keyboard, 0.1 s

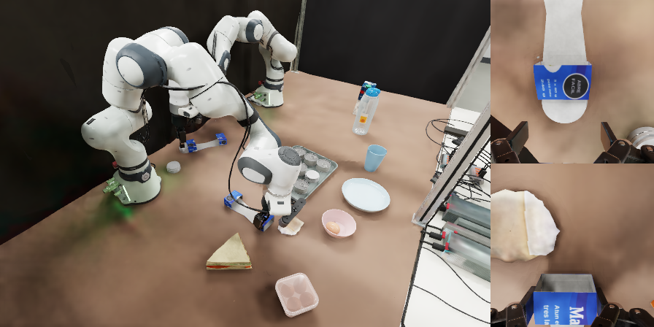R 74 779 608, -15 98 13, -66 0 -75, 70. L -325 750 1073, -12 99 -5, 37 0 -93, 87. Camera 801, 0 64 77, 100 0 0

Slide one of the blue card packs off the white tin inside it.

R> x40 L> d2 f1 w1
